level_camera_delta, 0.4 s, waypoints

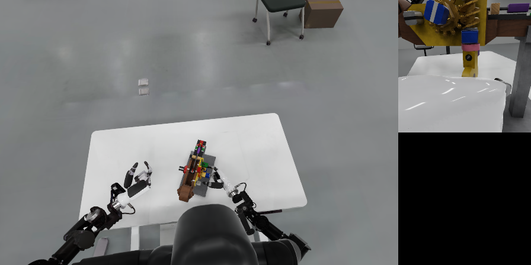R 9 1100 379, -99 0 16, 16 2 99, 75, tips -63 118 188, -70 206 193, -55 135 143, -77 133 138, -98 136 136. L -243 813 331, 1 -58 82, 88 40 27, 23, tips 25 135 191, 30 177 202, 30 137 150, 52 135 148, 72 138 148. Camera 1229, -2 87 50, 100 2 0

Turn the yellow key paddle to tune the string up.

R508494512504448477505t500500500i500499500 L500500500500500500503t500500500i500499500
